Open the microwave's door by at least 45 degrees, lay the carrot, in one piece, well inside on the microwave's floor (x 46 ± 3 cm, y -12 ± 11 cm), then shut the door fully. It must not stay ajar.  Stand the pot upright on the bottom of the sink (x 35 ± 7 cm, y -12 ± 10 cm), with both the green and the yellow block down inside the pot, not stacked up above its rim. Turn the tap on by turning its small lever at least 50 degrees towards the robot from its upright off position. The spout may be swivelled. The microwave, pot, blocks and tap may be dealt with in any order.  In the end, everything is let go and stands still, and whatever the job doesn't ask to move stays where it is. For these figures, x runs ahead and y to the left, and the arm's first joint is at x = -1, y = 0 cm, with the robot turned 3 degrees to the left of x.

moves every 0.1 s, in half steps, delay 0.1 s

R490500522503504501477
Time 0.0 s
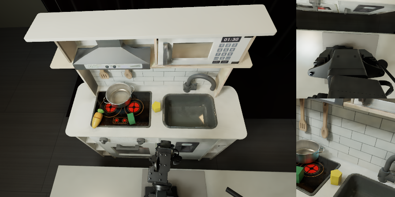C560 R508654276505600506400505499051

R482502549504508500477
R468504577506508499486
R457504601506510499500
R449506609506510499500
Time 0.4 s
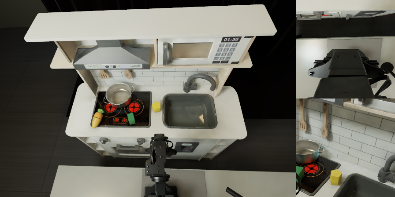C560 R503654284504600509400503508028

R449510609506512498500
R447512605507514495500
R446514606508514494500
R443516605509514496500
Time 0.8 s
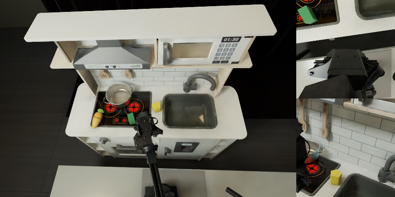C560 R493655303506599514402503520028

R441520606509516496500
R443524605511516495500
R441526606512514497500
R442534603512514497500
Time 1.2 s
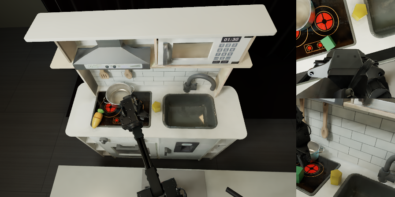C560 R482656322509597521406502533028

R444540603512516497500
R452542590509514496500
R458544579508510494500
R470536561507508497500
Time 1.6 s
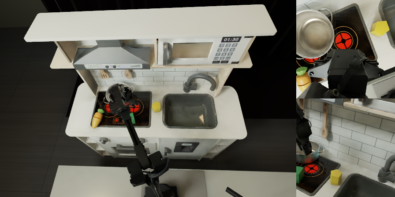C560 R472661339513595527410500544028

R478530544506504498500
R490518528
R499512518
R501508513
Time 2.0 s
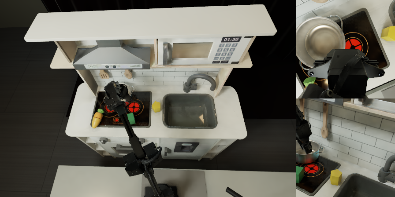C560 R468664344515595528411500546028

R501506513
R501506513
R501504508
R502502506
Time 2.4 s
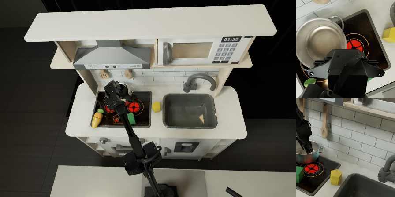C560 R468665345515594529411500546028

R502502504
hold
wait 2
R505514507
R507526512
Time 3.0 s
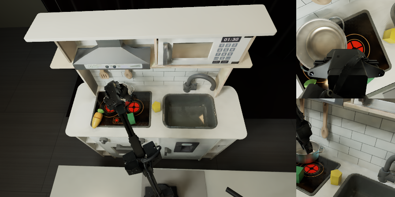C560 R467665346515594530411499546028

R509532511
R510528509
R513524505
R513524505
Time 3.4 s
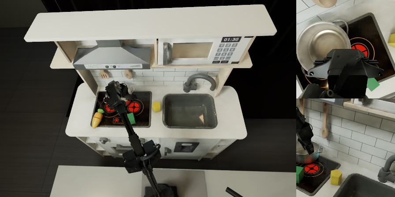C560 R467668349513594533411497545028

R511522506
R511522504
R511520504
R510518502
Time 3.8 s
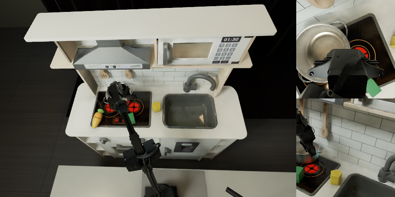C560 R468671350514594533411497545028

R509512501
R506510498
R506506498
R506506498
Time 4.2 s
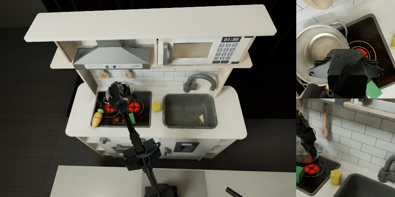C560 R469672351514594532411497545028

R506506498
R506506498
R504506498
R504504498
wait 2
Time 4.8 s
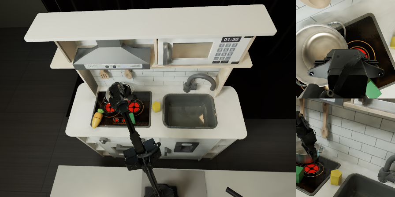C560 R469673350514594532411498546028

hold
hold
R500500500500502500472
R499500498500502500472
R500500500500500500485
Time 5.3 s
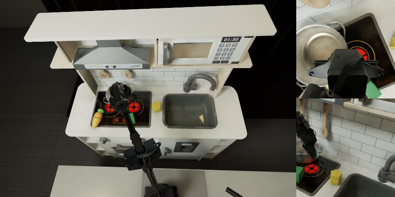C560 R469673350514594531411498546012

R500498500500500500493
R498498501500500500493
R497500499500500500493
R499476494
R498452486
R499432478
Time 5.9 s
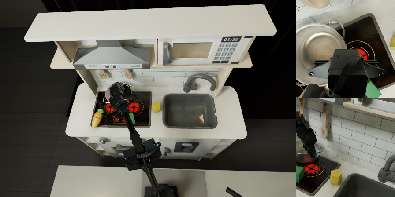C560 R469673350515594531411499546008

R496422476
R493424483
R494438487506498504493
R493464490
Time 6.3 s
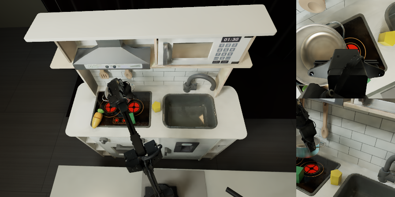C560 R471663347517595528413502549008

R492478492
R494482496
R494482496
R493484494
R493484494
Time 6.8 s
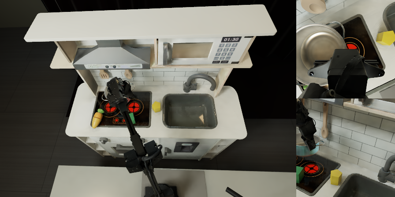C560 R471662346517595528412502548008

R494486496
R497492499
hold
hold
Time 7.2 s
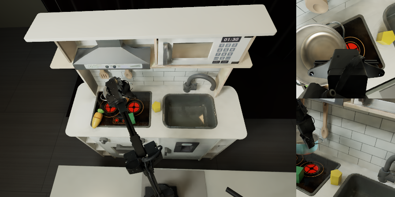C560 R471660346516594529412501547008

hold
R524498490500494500493
R549496481502486499493
R581490471504482500493
R613490473505486502493
R627486476503494503493
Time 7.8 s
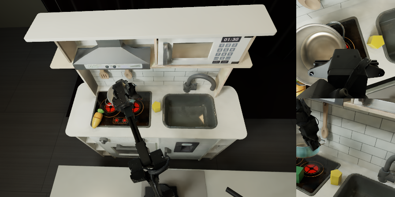C560 R480658342514594532406502534008

R626484479
R626490485503506503493
R628496488503506503493
R631502491501508502493
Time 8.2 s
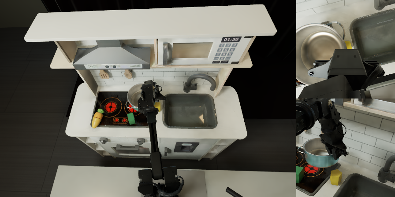C560 R503655338511594533405501530008

R633506491501508502493
R629518492501506502493
R630532494
R626548494498506501493
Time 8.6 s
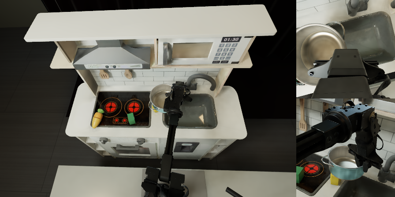C560 R526655335511593534405501530008

R624560495496504502493
R604576494
R589586494496504502493
R552594495
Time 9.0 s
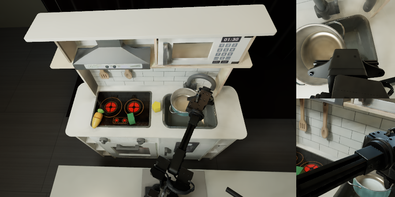C560 R547664335512593534404502529008

R524600494497504503493
R507596495495502504493
R503586497
R503564497
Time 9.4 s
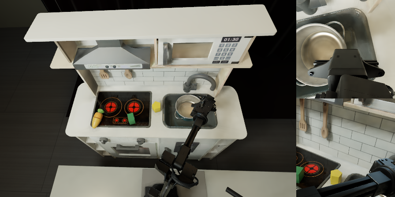C560 R551679335512593534404502529008

R503546497
R503532497
R503526497
R503518497
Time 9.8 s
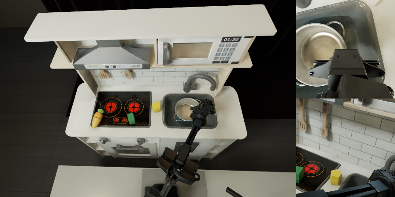C560 R551686335512594533404502529008

R503516497
R503514497
R503514497
R503514497
R503514497
R504508498
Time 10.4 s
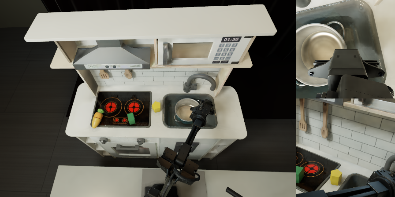C560 R551686335512594533404502529008

R504506498
R501504497
hold
hold
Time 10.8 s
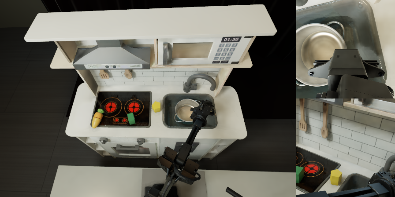C560 R551687335511594532404501529008

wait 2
R500500500500500500515
R498500501500500500515
R500500500500500500511
hold
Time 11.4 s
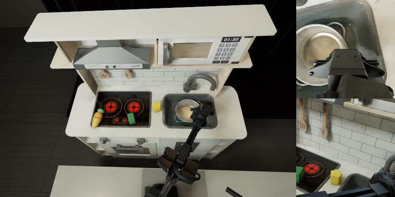C560 R552687335511594532404501529021

hold
hold
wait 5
R500486496500500500528
R498474490500500500528
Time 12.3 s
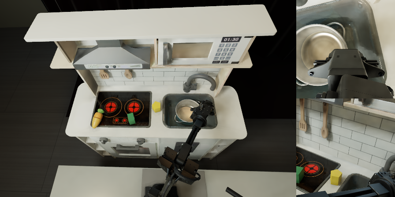C560 R552687335511594532404501530027

R488452483500500500517
R478434479500498500500
R450424485497494497500
R424428489494490496500
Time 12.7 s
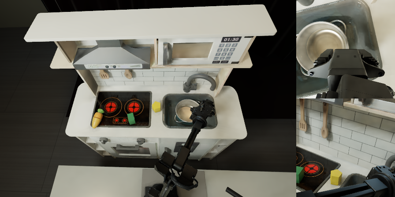C560 R548679331510594532405500530049

R401442503495486498500
R390452513496484500500
R388468518494484501500
R387474520492484501500
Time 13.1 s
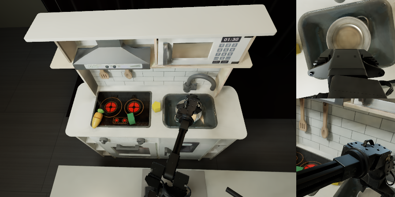C560 R532671332507596528403501523049

R387480525490482502500
R387486527488480503500
R402498525487482501500
R414512522488484498500
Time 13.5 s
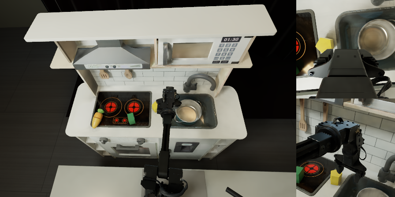C560 R509666337502597524401499512049

R439518515489488496500
R456514510491490495500
R476508504494496496500
R489502500
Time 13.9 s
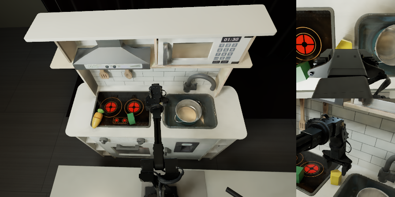C560 R501669339502598521400501506049

R495500498
hold
hold
R498516501
R497528503
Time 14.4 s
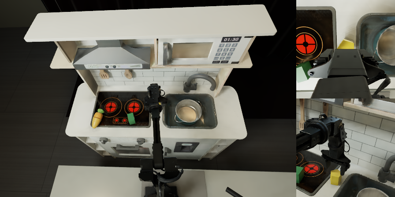C560 R500669339502598519400501506049

R498532505
R499526507
R499526503
R498522501
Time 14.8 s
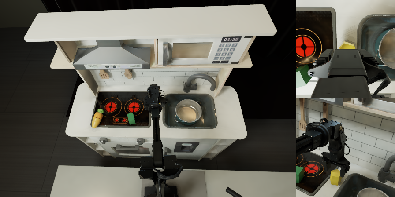C560 R500673341502598520400501506049

R498522501
R501522502
R499520503
R501516502
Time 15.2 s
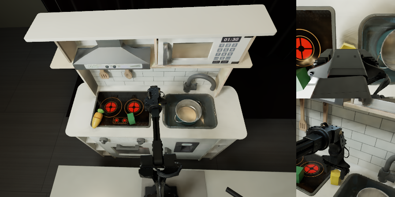C560 R500676341502598520400501506049

R500510500
R500506500
R500506500
R500506500
R500504500
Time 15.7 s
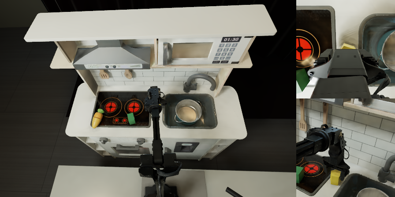C560 R500677341503598520400501506049

hold
hold
hold
hold
R500502500500498500460
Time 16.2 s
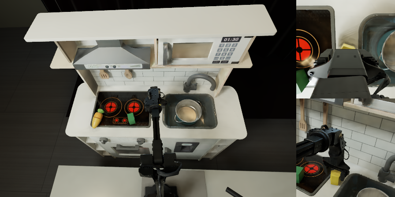C560 R500677341503598520400502506049

R500502500500498500460
R500500500500500500462
R500500500500500500462
R500500500500498500462
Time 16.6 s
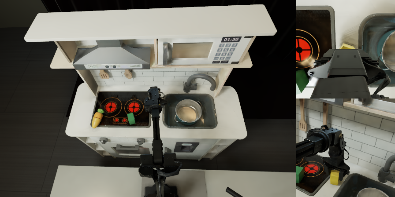C560 R500677341503598520400502506039

R504482500
R506462499
R511444500
R515432500
R513442501
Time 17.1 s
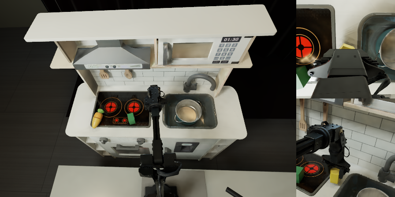C560 R500673341503599517400502505038

R512456502
R511472500
R508484499
R507490497
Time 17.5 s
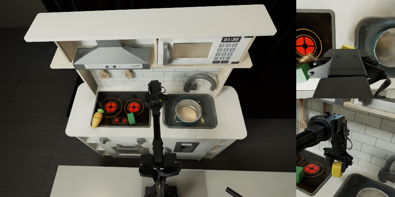C560 R501668341503598517400503504038

R506490498
R506488498
R506490498
R506490498
R504492498
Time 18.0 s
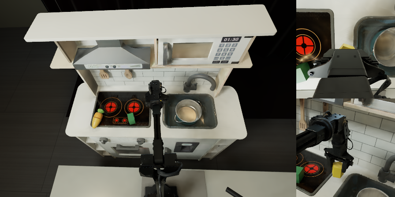C560 R502668341503599517400503505038

R500494500
hold
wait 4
R525500502500506500490
R552500504501510502490
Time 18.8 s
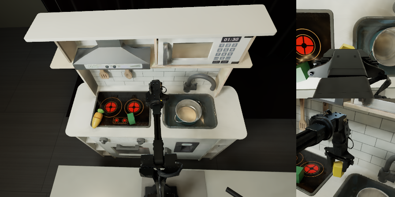C560 R503667341504598518400503505038

R588504508501516502490
R611510509499520503490
R618522510497520503490
R618538510494518502490
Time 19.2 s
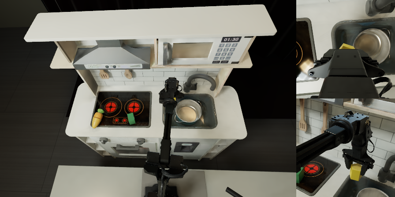C560 R520664342506598521401503514038

R600556509494514502490
R582570508495510504490
R546584506495506504490
R522588506
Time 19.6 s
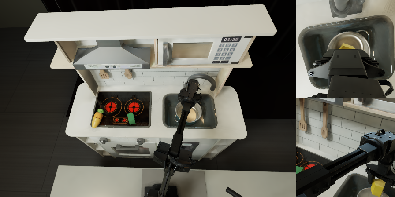C560 R538673344506598517402503522038

R503582503
R497582499
R496564500
R497546499
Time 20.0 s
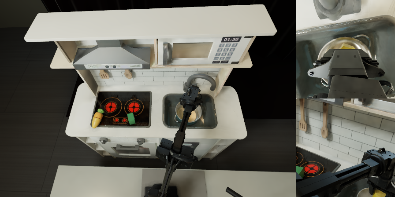C560 R540685345507598518403503522038

R498530501
R498524501
R497520499
R497518499
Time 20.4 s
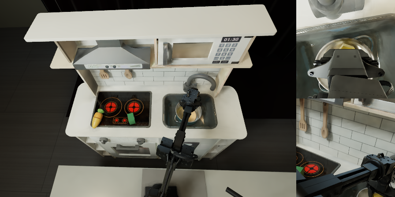C560 R540689345507598517403503522038

R496516500
R496514500
R497514499
R498514501
R498512501
